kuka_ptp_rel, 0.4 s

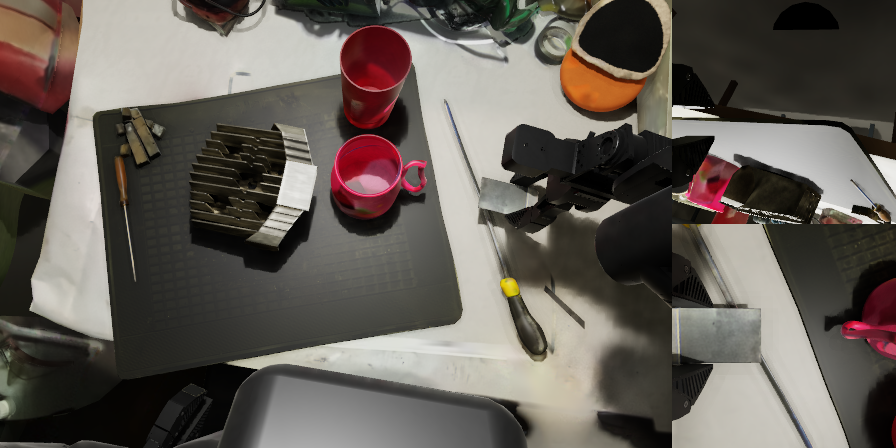R joints -31 -58 45 -124 13 57 81, 392 -221 44, -1 20 -98, 100 -5 -2, 50. L joints 95 9 5 -127 100 17 -35, 36 196 30, 84 -32 -43, 50 18 85, 26. Camera 151 21 856, 20 2 -98, 16 -99 1

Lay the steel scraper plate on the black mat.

R: PTP_REL {A1 -0.23, A2 -0.02, A3 0.52, A4 -1.07, A5 0.20, A6 0.78, A7 0.12}
R: GRIP(43.6)
L: GRIP(25.5)
